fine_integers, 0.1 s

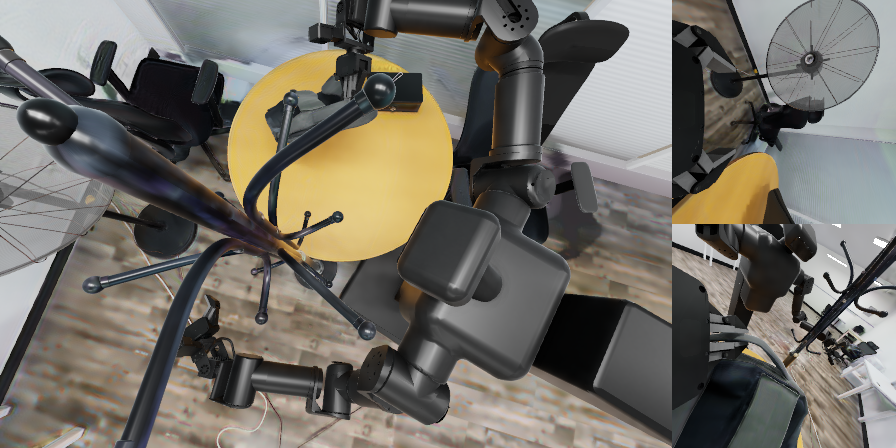R 421 -270 465, -41 78 -47, 73 -3 -68, 13. L 561 434 263, 88 -38 -28, -39 -92 1, 107. Camera 231 120 1115, 9 -15 -98, -85 -52 0
42121,-26993,46500,-17201,-11413,-1202,1326,56139,43351,26252,22863,-4463,17146,10660

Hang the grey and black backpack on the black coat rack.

44580,-24220,54402,-17665,-9427,-1479,0,56139,43351,26252,22863,-4463,17146,10660
